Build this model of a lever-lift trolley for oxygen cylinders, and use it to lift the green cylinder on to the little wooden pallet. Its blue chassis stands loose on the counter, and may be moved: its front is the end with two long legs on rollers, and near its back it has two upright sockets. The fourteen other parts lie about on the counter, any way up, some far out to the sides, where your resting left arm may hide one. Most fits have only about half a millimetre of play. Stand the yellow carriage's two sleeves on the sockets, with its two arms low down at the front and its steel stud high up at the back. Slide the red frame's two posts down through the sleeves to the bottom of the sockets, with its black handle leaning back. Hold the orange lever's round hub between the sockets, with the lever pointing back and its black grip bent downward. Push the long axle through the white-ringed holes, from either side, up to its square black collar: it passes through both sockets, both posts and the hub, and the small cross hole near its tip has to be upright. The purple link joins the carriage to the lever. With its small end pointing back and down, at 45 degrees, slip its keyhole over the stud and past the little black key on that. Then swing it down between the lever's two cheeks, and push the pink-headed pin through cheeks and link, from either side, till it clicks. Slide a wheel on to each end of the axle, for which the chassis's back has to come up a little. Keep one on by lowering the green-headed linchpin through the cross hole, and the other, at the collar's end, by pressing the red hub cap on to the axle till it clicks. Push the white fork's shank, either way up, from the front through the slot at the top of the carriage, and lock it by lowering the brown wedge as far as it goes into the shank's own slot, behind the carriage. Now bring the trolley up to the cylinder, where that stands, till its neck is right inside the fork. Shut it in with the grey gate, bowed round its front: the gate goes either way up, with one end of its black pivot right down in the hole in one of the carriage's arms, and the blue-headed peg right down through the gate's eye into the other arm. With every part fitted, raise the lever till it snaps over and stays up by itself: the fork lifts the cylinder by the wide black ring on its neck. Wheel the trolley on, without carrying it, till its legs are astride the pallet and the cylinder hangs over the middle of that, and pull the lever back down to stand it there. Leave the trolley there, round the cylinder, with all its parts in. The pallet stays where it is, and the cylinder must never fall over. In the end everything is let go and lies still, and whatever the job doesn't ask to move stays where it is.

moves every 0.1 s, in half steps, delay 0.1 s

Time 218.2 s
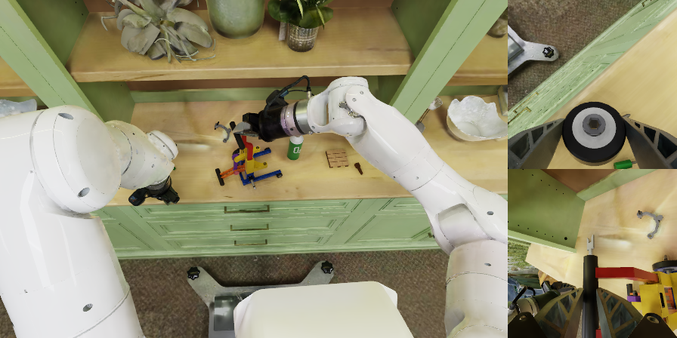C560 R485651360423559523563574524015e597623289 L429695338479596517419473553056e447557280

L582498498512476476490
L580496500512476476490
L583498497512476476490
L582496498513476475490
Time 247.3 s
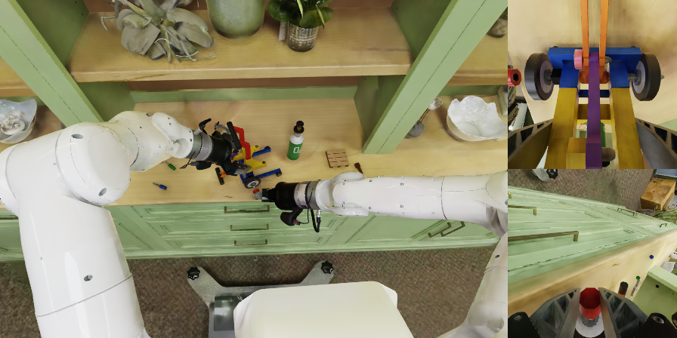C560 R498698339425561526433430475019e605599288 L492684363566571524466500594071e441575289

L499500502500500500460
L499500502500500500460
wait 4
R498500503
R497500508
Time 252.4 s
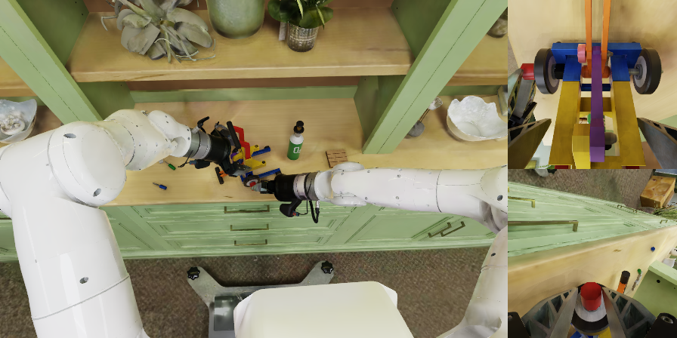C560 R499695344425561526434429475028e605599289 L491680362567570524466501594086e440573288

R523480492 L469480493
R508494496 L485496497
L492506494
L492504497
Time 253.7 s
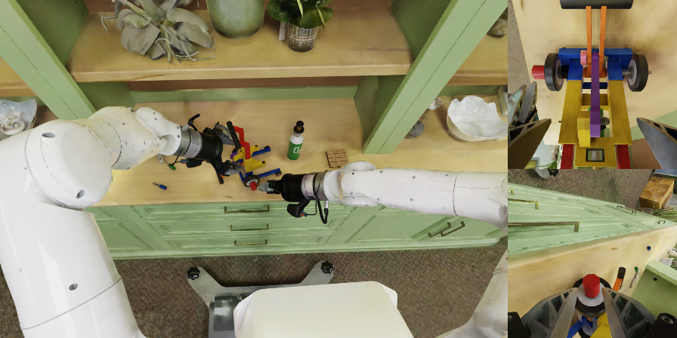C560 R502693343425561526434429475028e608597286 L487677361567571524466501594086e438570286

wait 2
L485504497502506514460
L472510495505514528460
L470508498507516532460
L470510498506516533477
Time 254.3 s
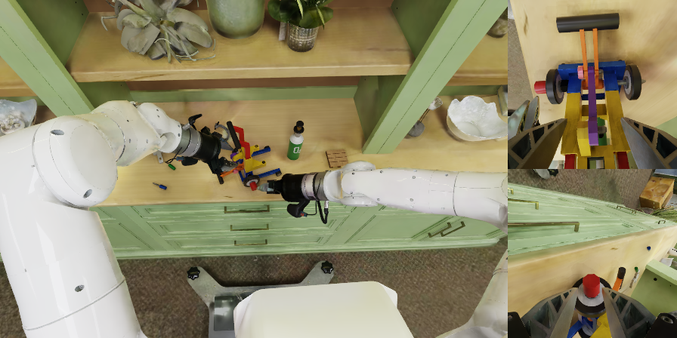C560 R502693343425561526434429475028e608597286 L483679361559578522472495596048e442568286

L468510497506516533490
L471510497504518532500
L469510495504516532500
L470508498506516533500
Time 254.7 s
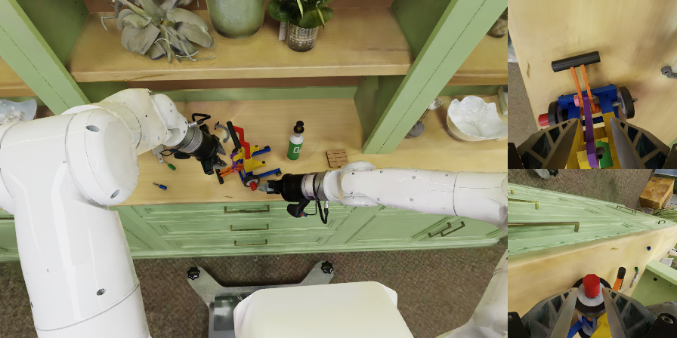C560 R502693343425561526434429475028e608597286 L475682360539590519487485598032e452563285

L469510495506518533500
L469510495506518533500
L467510494504516532500
L469510495504516532500
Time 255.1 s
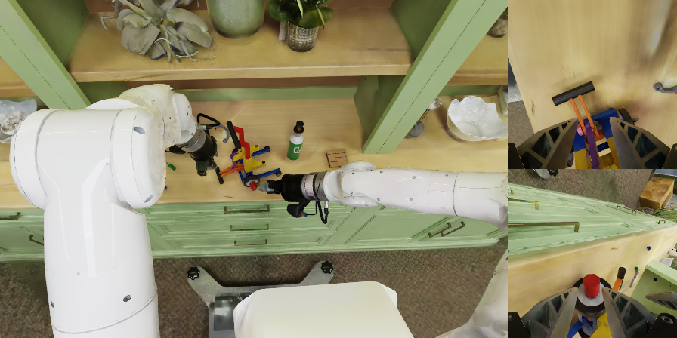C560 R502693343425561526434429475028e608597286 L468683359518596519503480598032e462561285

L468510497506516533500
L469510495506518533500
L467510494504518532500
L467510494504516532500
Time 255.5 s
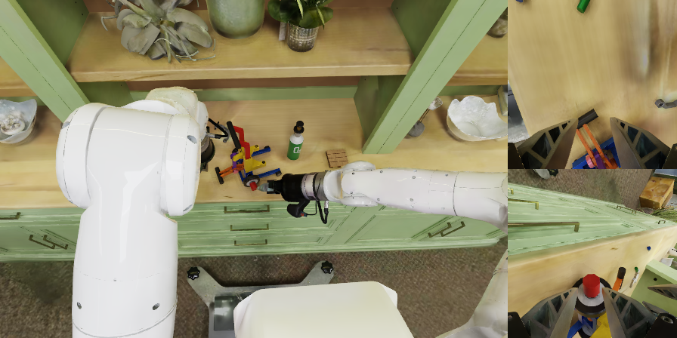C560 R502693343425561526434429475028e608597286 L461686359498598522520479596032e471560284

L469510495504516532500
L469512495504518532500e525502496
L467512494504518532500e514502498
L484516491504518529500
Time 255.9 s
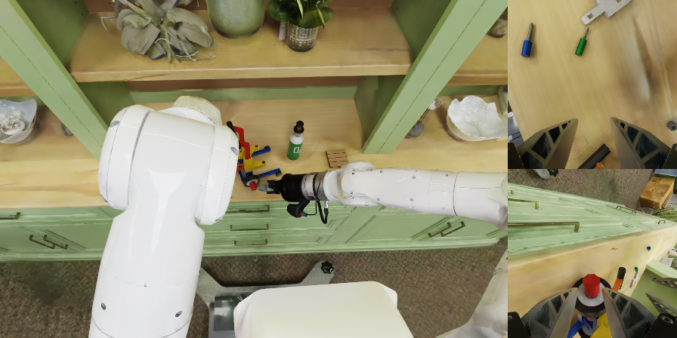C560 R502693343425561526434429475028e608597286 L451687359476593527535482592032e479561283

L485514494504518529500
L480518491503518531500e518512503
L470518491504516532500e505514506
L482524490502518528500
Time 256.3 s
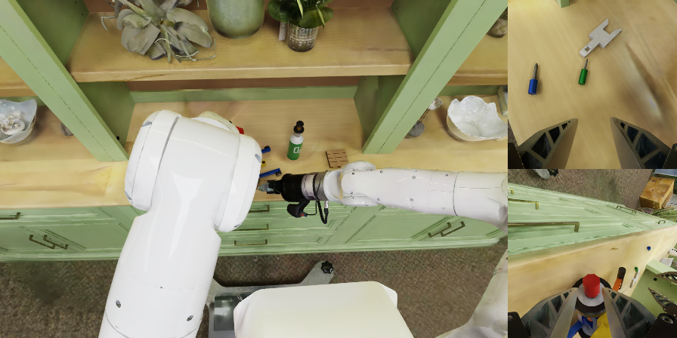C560 R502693343425561526434429475028e608597286 L445688359460585535548487587032e483563283

L482526490499518529500
L477522494501516527500e506526512
L479516495502510518500e485514514
L496524492498506506500
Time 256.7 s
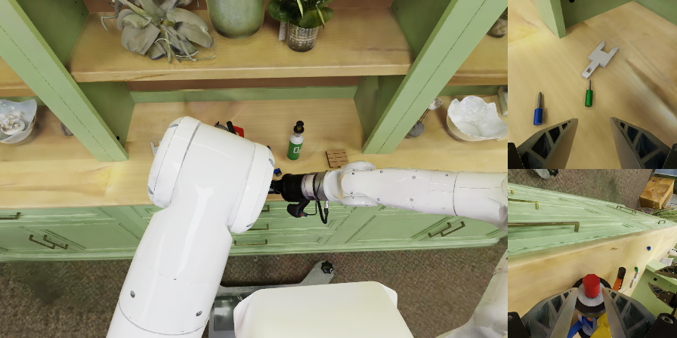C560 R502693343425561526434429475028e608597286 L439690359447574542559496581032e486568284

L500524497498504503500
L496520502499504504500e470510515
L492514504e460506516
L501520498498502499500
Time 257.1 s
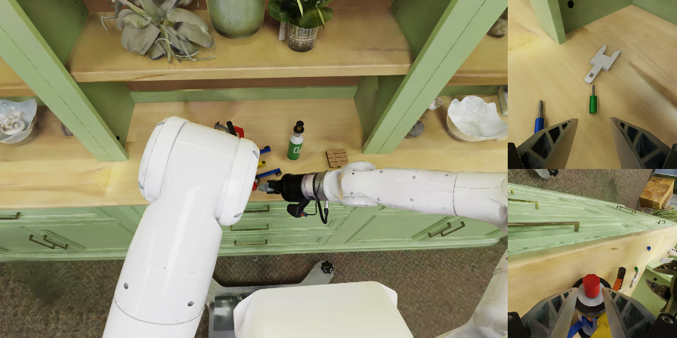C560 R502693343425561526434429475028e608597286 L436692360445571543561499579032e482570287

L503518500499504502500
L502518501
L500512500e476506510
L500504500e475502507
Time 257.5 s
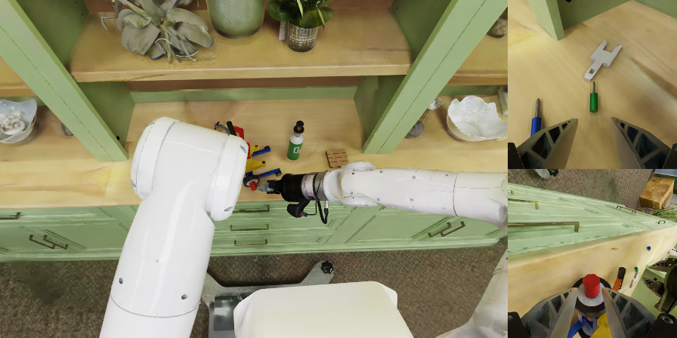C560 R502693343425561526434429475028e608597286 L435695360444570544562500578032e480572288

L511508495
L513506499
L510506500
L511506498
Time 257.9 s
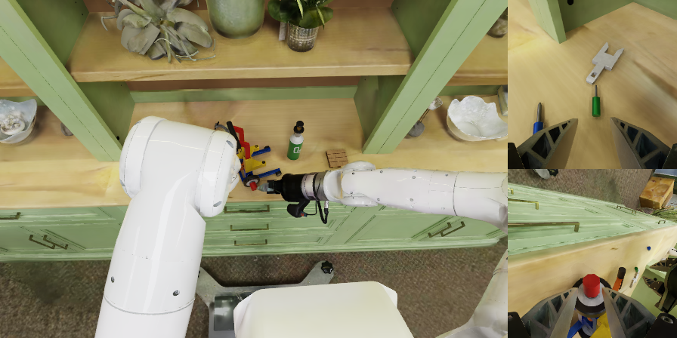C560 R502693343425561526434429475028e608597286 L434695360444570544562500579032e477571289

L511506498
L511506498
L511506498
L511506498
L511506498
L507506497
L504504498
L504504498
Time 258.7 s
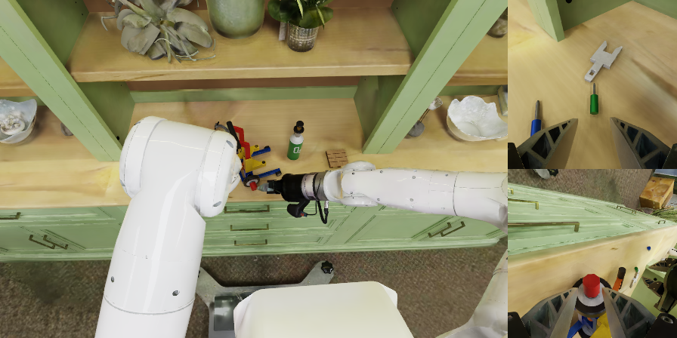C560 R502693343425561526434429475028e608597286 L435695360445571544562500578032e477572290

L503502500
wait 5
L493516507
L486526512
L478526511
L480510508
L481508506e474512509
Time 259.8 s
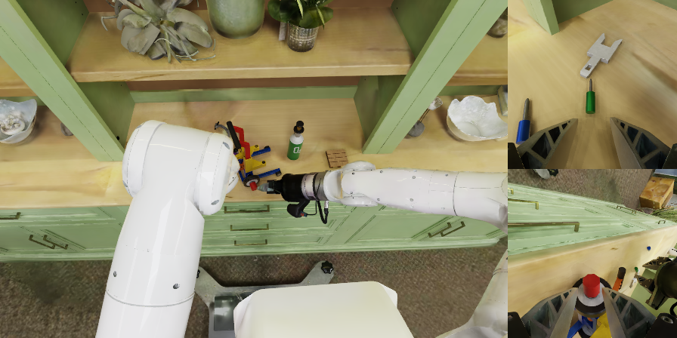C560 R502693343425561526434429475028e608597286 L434700362446571544563500578032e475576291

L482508509e472514509
L487514505
L491512506
L493508503
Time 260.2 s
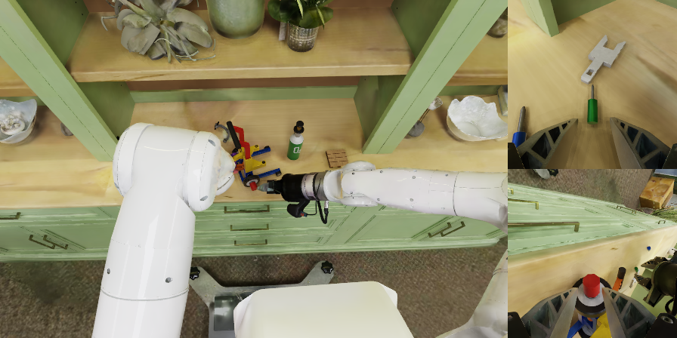C560 R502693343425561526434429475028e608597286 L432702364445571544562500578032e472578293

L491506503
L487508505
L484508506e484512506
L485502504500500503468e485508504
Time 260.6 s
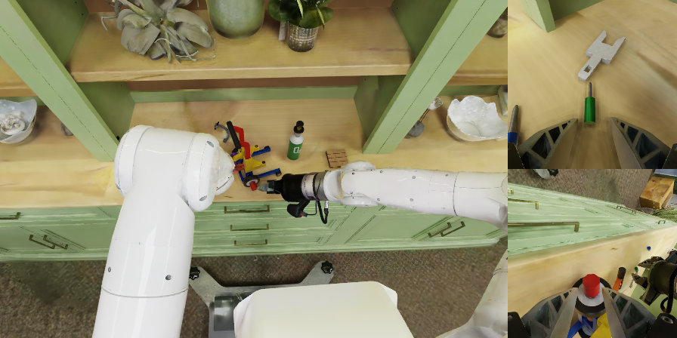C560 R502693343425561526434429475028e608597286 L431703364445571544563500578032e471579293

L494500501502498501468
L500502500500500500482
L498502499500500500491
L500502497500500500491
